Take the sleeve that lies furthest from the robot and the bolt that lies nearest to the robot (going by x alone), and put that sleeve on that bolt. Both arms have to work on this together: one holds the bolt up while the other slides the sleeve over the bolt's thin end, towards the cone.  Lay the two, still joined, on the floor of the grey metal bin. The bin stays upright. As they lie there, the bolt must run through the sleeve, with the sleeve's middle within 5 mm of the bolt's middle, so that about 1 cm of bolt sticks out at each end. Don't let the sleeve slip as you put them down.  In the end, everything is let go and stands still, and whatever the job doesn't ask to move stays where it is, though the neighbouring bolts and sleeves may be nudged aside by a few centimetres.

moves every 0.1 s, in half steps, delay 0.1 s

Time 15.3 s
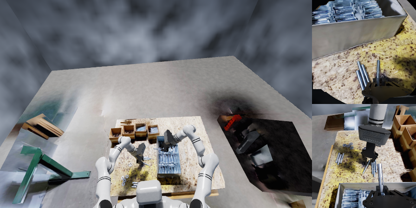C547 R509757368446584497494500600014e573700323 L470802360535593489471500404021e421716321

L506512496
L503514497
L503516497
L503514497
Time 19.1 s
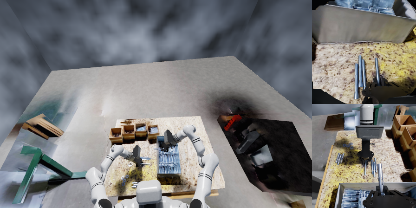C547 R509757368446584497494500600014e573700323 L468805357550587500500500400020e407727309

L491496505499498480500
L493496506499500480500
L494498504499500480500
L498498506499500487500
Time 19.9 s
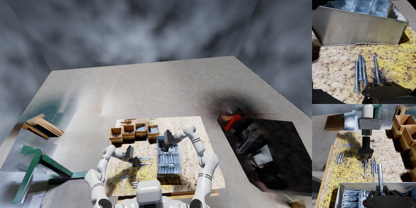C547 R509757368446584497494500600014e573700323 L465805357564577498498499400020e406728308

L504498506
L504498506
L504498506
L504498506
L504498506
L502498505
L503498503
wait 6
L504500501
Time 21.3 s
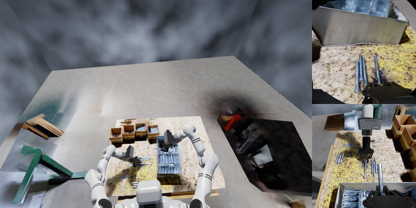C547 R509757368446584497494500600014e573700323 L465805357564577499498500400020e406728308

L506500500
L506498500
hold
hold
hold
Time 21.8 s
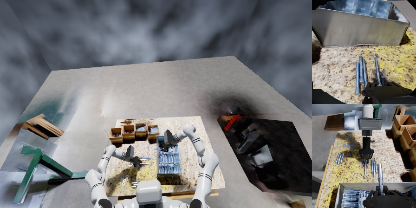C547 R509757368446584497494500600014e573700323 L466805357565576499499500400020e407728308

hold
L498502499500500500479
L500500500500500500479
L500500500500500500488
L500500500500500500489
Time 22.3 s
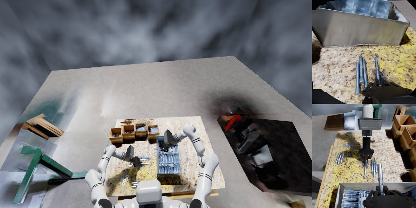C547 R509757368446584497494500600014e573700323 L466805357564576499499500400012e406728307

L500500500500500500489
L491480496
L481458494
L462444492
L454442486
L455448484
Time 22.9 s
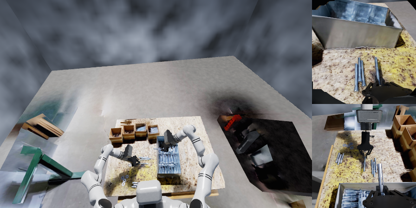C547 R509757368446584497494500600014e573700323 L462797355565576499498500400012e401726305

L455448482500498500490
L454446480500496500490
L456450480
R475512486500500506490 L459452479502496501490
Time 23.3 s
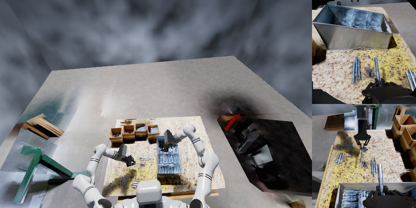C547 R509757368446584497494500600014e574701323 L454786351565576499500499400011e393722300

R452524470500500511490 L459450479501494498490
R443532458497500512490 L458450477
R464522471499500508490 L471468486
R465522473499500508490 L475466488500496500490
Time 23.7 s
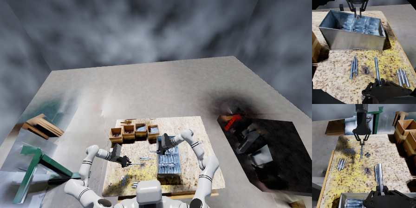C547 R500761363441581497494500600014e575708321 L447777348565576501503500400011e387719295

R452528468498500510490 L471454482
R443532458497498512490 L463444479502496501490
R464522473499500508490 L475466488
R464520473499500508490 L485462494
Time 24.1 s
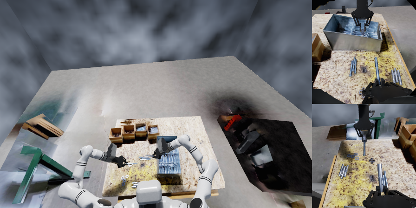C547 R491765357436576496494500600014e576715318 L442768344565576503505500400011e383715291

R452526468498500510490 L490446494
R447530460498500510490 L493436497
R464520473499500508490 L493456497
R468512477500500506490 L496480500
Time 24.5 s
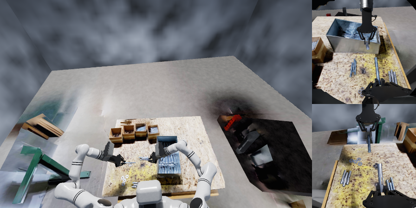C547 R483770351431572496494500600014e575721315 L440759343565576504506500400011e381711291

R469510481500500506490 L498494499
R468508479500500506490
R476508484500500506490
R480506486
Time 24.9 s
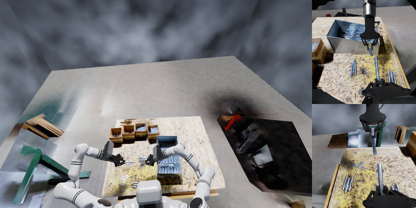C547 R477771347428569496494500600014e574725313 L439758343565576504506500400011e380709291

R487504490
R490496494
R494490498
R494486500
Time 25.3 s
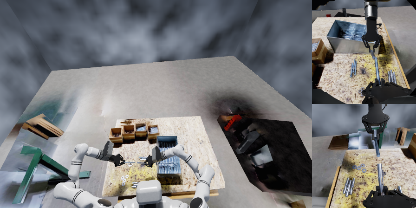C547 R475771345427568496494500600014e573727313 L439758343565576504506500400011e380709291

R496486500
R496488500
R498494499
hold
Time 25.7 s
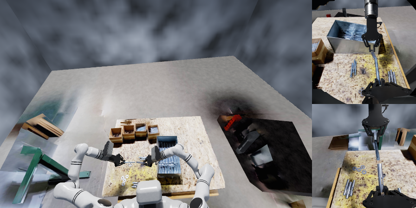C547 R474769345427568496494500600014e573726314 L439757343565576504506500400011e380709291

hold
hold
R490502494499506504490
R480504490498510506490
R486500492
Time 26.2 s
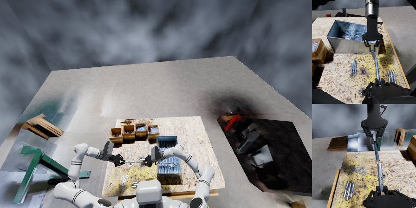C547 R473769345426567497497500600014e573726313 L439757343565576504506500400011e380709291

R493494497
R497490501
R499490502
R504484501502500484490
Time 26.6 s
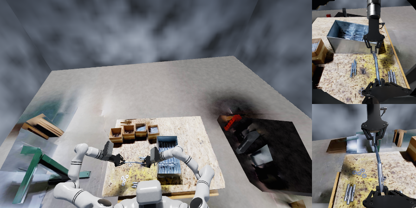C547 R471768344425567498498501600014e572726313 L439757343565576504506500400011e380709291

R507480499502500468490
R506474502505496461490
R507478505505496461490
R500486504504496478490
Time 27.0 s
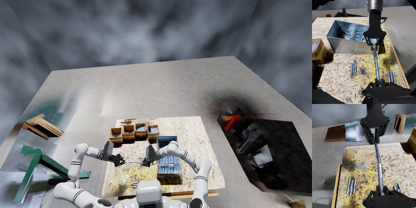C547 R473765344441581498499502600014e568716321 L439757343565576504506500400011e380709291

R499494504503498493490
hold
hold
hold
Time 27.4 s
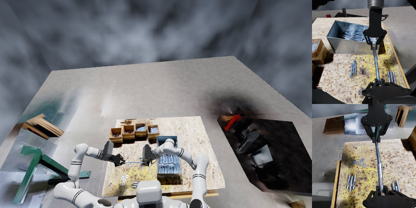C547 R473763344447585498498500600014e562709325 L440757343565576504506500400011e380709291

hold
R502494501501500487490
R502486501502500473490
R494480500504498469490
R489480500503498471490
R482484497502498479490
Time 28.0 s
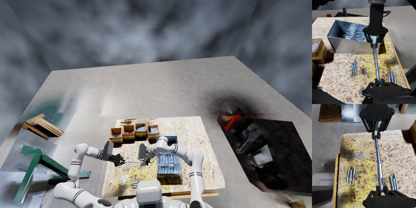C547 R474761345463593500499500600014e553701328 L439758343565576504506500400011e380709291

R474488496501498486490
R455492495
R438492495 L506496500
R428492493499496508490 L512494498
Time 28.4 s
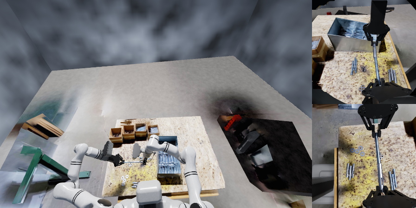C547 R473761345476597500500500600014e541694328 L437759344563577504507500400011e380709291

R422488490500496511490 L519490497500502494490
R418484489501496513490 L523486496501502492490
R425482489500496517490 L529482497502504490490
R421480488499496519490 L533480498503506488490
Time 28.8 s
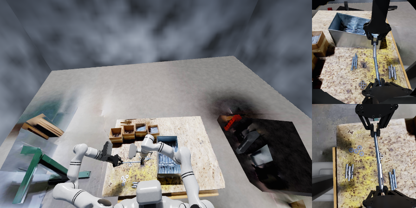C547 R470762345481598500500500600014e534693327 L435760343561579505509499400011e380709290

R417480486501496520490 L535480499503506488490
R415478486501494520490 L538478498503506488490
R410478488500494522490 L539476498503506488490
R406478486499494523490 L539476498503506488490
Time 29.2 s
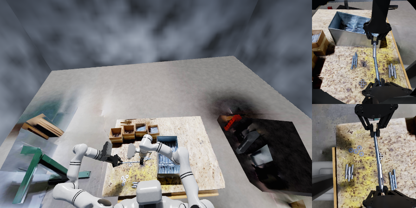C547 R469762346483599500501500600014e531692327 L434761343560580505509499400011e380709290

R400478486501496524490 L541476499503506486490
R397478487501496524490 L543474500503506486490
R399476488500494526490 L543474500503506486490
R399476488500494526490 L543474500503506486490
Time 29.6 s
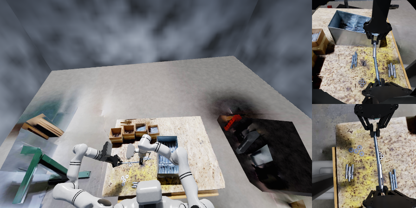C547 R468762345485599500501500600014e529691326 L433761343560580504509498400011e380709290

R401476489502494529490 L545472501504506484490
R442486490500496515490 L528482500502506490490
hold
hold
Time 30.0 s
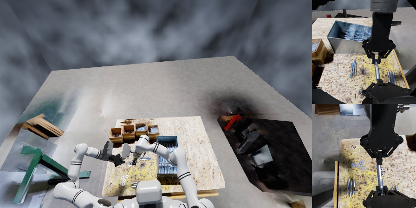C547 R455759344472596500498500600014e526691325 L439757343566575504506499400000e380709291

hold
hold
hold
hold
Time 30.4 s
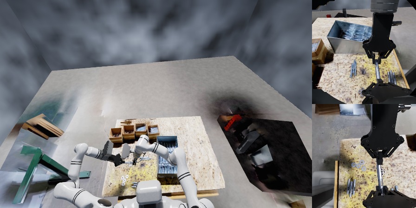C547 R455759344472596499498500600014e526691325 L439757343566575503506499400000e380709291

hold
L500500500502500501526
L500498500500500500526
L483500500500498500519
L470500499
L471500497
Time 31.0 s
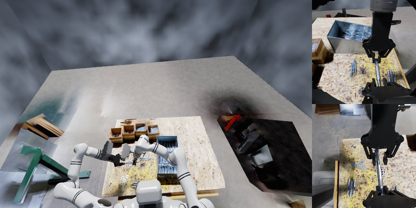C547 R455759344472596499498500600014e526691325 L438758343566575504505500400025e380709291

L477502499
L478502500
L480502501
L481502499
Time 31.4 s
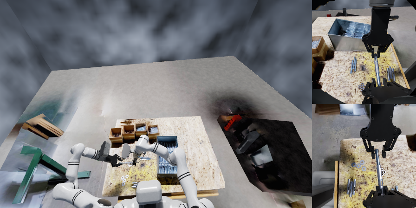C547 R455759344472596499498500600014e526691325 L433758343566575504506500400025e380709290

L483502500
L485504500
L485506500
L487506499
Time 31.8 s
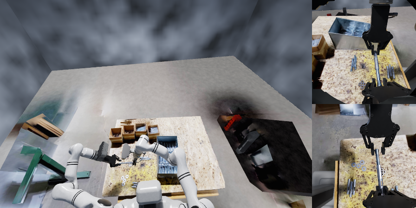C547 R455759344472596499498500600014e526691325 L431759343566575504506500400025e380708290

L492502499
hold
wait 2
L498502499
L501506498
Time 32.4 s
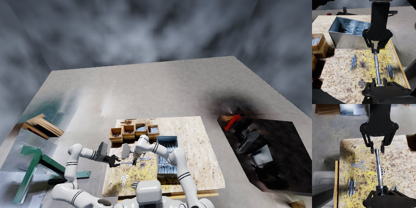C547 R455759344472596499498500600014e526691325 L430759342566575504506500400025e379708289

L502504501
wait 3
L504502501
L504502501
hold
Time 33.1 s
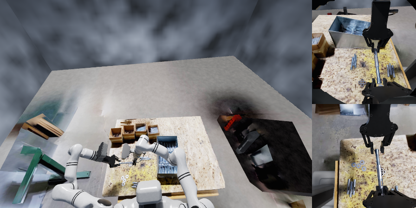C547 R455759344472596499498500600014e526691325 L430760343566575504507500400025e379709289

hold
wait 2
L503500499500502500475
L500500500500502500475
L500500500500500500486
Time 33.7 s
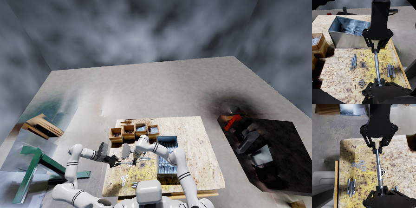C547 R455759344472596499498500600014e526691325 L430760343565575504506500400012e380709289

L500500500500500500489
L500500500500500500489
L498500499500500500489
L498498499500500506490
L498494499500500511490
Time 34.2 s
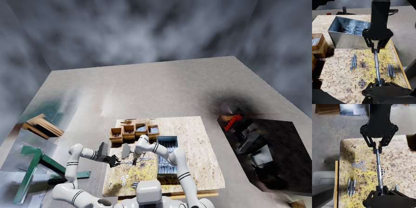C547 R455759344472596499498500600014e526691325 L430760343565576504506500400011e380709290

R491500501 L498496499501500509490
R487500499
R490500498
hold
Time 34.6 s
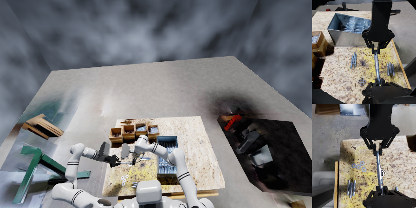C547 R453759344472596499498500600014e525691324 L430760343562579504506500400011e379708290

hold
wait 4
R489500500
R481500499
R486500499
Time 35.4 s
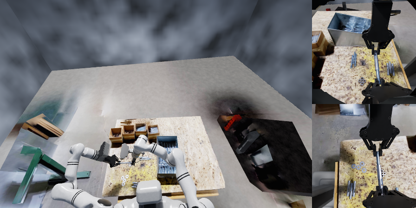C547 R452759344472596499498500600014e523690324 L430760342561579504506500400012e379707289

R487500499501500498490
R486500499
R482500497
R487500499
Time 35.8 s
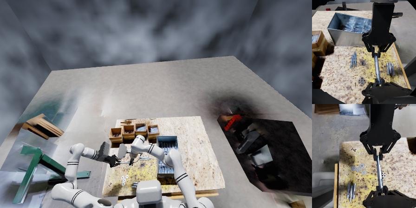C547 R449759343473596500498500600014e519689322 L430760342561579504506500400012e379707289

R490500498499500497490
R487502499
R484502498
R492500499
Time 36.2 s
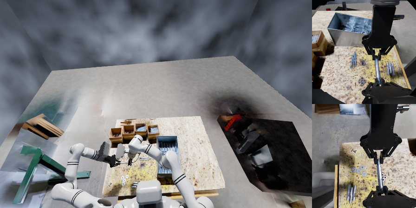C547 R446759343474597499498500600014e515688319 L430760342561579504506500400012e379707289

hold
hold
hold
L499498502501500498529
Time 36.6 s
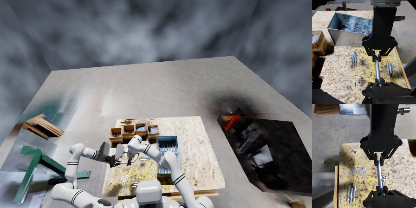C547 R446759343474597499498500600014e513688318 L430760342561579504506500400012e379707289

L499498502501500498529
L500500500500500500523
L500500500500500500505
hold
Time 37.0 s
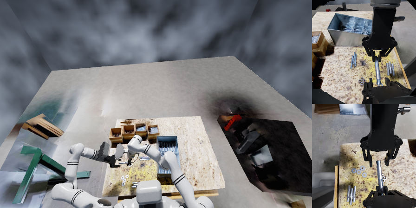C547 R446759343474597499498500600014e514688319 L430760342562578504506500400039e379707289

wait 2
R525500503501502498490 L483490500
R551500507501506498490 L466480499
R571502517502512501490 L457472500
R575502523502516501490 L457470500
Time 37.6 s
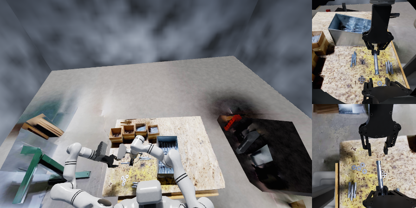C547 R452759343475597500501500600014e521689322 L426757342562578503506500400039e379705290

R577502524500516500490 L456468502
R551500518500512500490 L471476502
R551500518503514499490 L488488502
R562500518502516501490 L497496501
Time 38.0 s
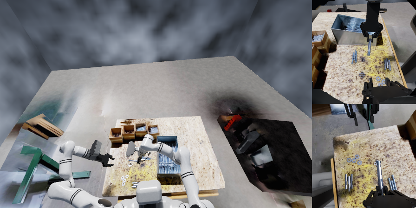C547 R464760347474597503511500599014e535692327 L419752342562578504506500400039e378701291

R577502524500516500490
R553500519500512500490 Le496484499
R550500516500514500490 Le497484497
R561500516502516501490 L497498503
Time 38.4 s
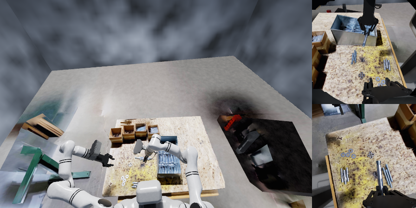C547 R476760350475597505521500598014e546694329 L419752342562578503506500400039e378700290

R575500521501518498490
R552500516500512500490
R550500516502514501490e541514495
R561500516502516501490
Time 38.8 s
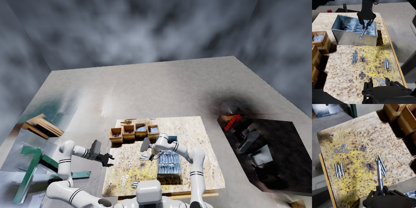C547 R488760353476597508531500595014e556695328 L419752342562578504506500400039e378699290

R574502521501518498490
R552500516500514500490
R550500516500514500490
R561500516500516500490 Le498488499
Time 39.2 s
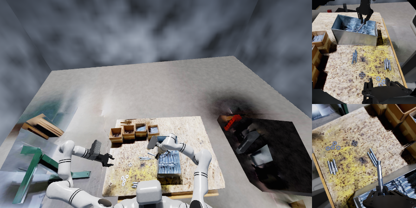C547 R500760356477597511541500591014e565697327 L419752342562578504506500400039e378699290

R574500519500518500490 Le498486499
R551500514500512500490
R547516512500514500490
R551532514502518501490
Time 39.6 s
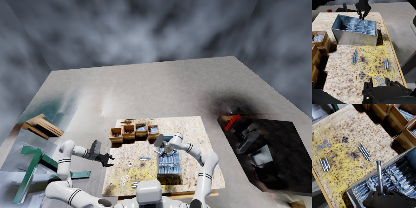C547 R511761359478597513550500586014e574698324 L419752342562578504506500400039e377697289

R564540517500524500490
R539524511500514500490
R517538505500510500490
R505560504502512501490
